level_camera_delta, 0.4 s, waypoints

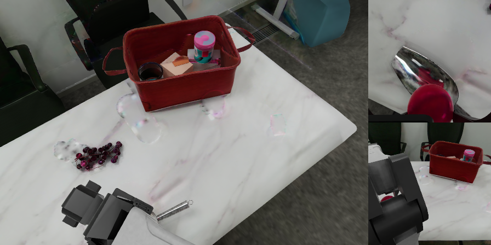R -113 652 43, -16 98 8, 43 0 90, 68. Camera 771, 0 88 47, 100 0 0

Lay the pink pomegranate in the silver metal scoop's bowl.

R483528505503499508459
